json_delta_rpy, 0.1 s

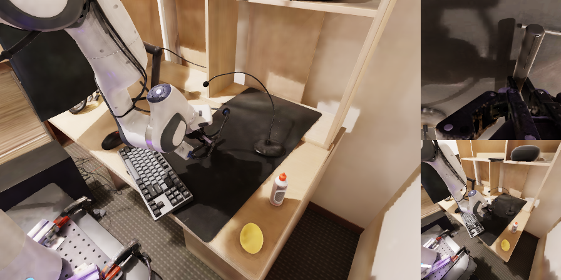R 620 -58 40, 52 -3 -85, 16 99 6, 13. Camera 89 -464 619, 61 45 -65, 58 -81 -1

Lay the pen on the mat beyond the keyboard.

{"arm": {"position": {"x": -0.1, "y": 0.1, "z": -1.8}, "grip": 0.00}}
